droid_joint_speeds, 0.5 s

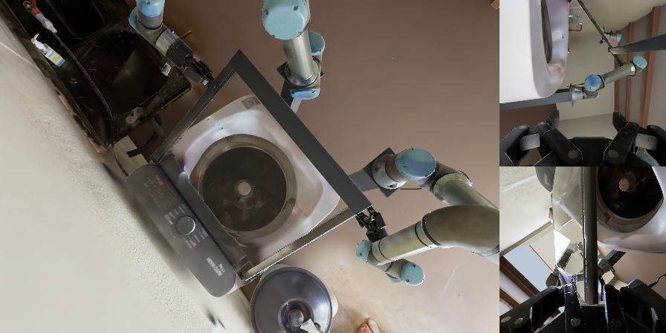R joints 46 -72 81 -30 -59 -219, 432 -344 925, -22 93 -30, -56 -37 -74, 35. L joints 115 -58 126 -65 -142 -80, 213 319 666, -21 -98 5, -11 7 99, 88. Camera 607 87 1806, -11 -14 -98, -79 61 0

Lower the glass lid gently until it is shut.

[-0.05, -0.09, 0.19, -0.15, -0.03, -0.12, 0.60, 0.00, 0.00, 0.00, 0.00, 0.00, 0.00, 0.00]
